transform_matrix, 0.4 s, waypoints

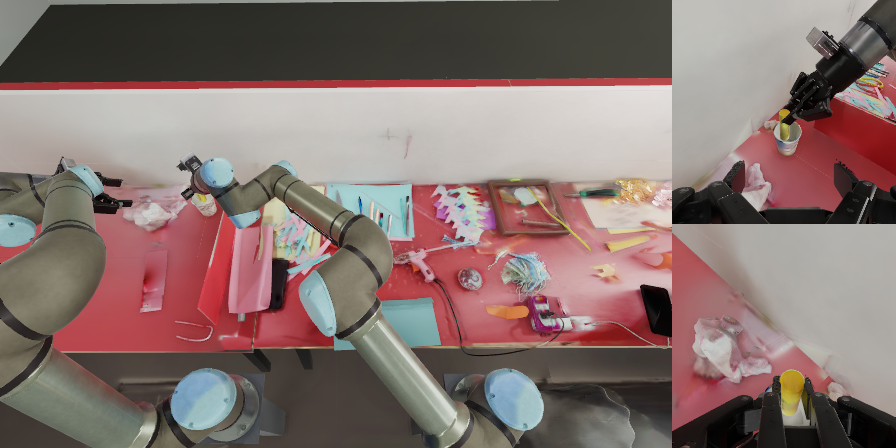R 625 497 135, 44 52 -73, 76 -65 0, 23. L 522 640 238, 45 -59 -67, -79 -61 0, 87. Camera -86 38 1041, 53 1 -85, 0 -100 -1
right matrix: 0.479 0.761 0.438 0.625 0.557 -0.649 0.519 0.497 0.679 -0.004 -0.734 0.135; gripper: 0.023
left matrix: 0.410 -0.793 0.452 0.522 -0.527 -0.610 -0.592 0.640 0.745 0.005 -0.667 0.238; gripper: 0.087

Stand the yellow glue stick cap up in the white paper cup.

right matrix: 0.479 0.761 0.436 0.624 0.558 -0.648 0.518 0.497 0.678 -0.005 -0.735 0.111; gripper: 0.000
left matrix: 0.410 -0.793 0.452 0.521 -0.526 -0.610 -0.593 0.641 0.745 0.005 -0.667 0.238
